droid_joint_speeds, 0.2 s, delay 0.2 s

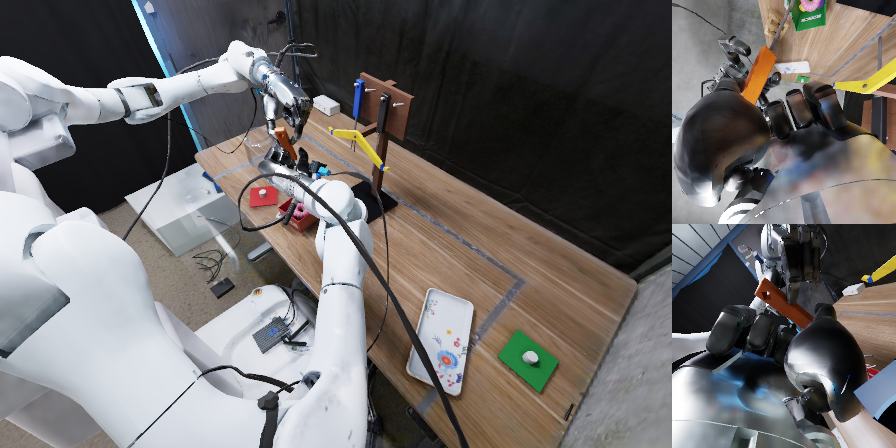R joints -36 -62 -37 -123 -147 -11 -50, 431 46 325, 66 74 9, 73 -67 16, 45, tips -27 -133 246, -24 -190 246, -5 -142 145, 21 -138 143, 37 -147 131. L joints 15 51 38 -93 -23 -39 -59, 421 43 360, -52 -49 -70, 63 -77 8, 23, tips -41 150 229, -42 185 228, -20 154 132, 0 155 130, 15 166 116. Camera 142 -497 750, 40 50 -76, 77 -64 -1

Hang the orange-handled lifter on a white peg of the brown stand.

[0.03, -0.02, -0.02, -0.02, 0.02, 0.04, 0.01, 1.00, 0.000, 0.000, 0.000, 0.000, 0.000, 0.000, 0.000, 0.000, 0.000, 0.000, 0.000, 0.000, 0.000, 0.000, 0.000, -0.02, -0.01, 0.01, 0.02, -0.01, -0.02, -0.02, 1.00, 0.000, 0.000, 0.000, 0.000, 0.000, 0.000, 0.000, 0.000, 0.000, 0.000, 0.000, 0.000, 0.000, 0.000, 0.000]
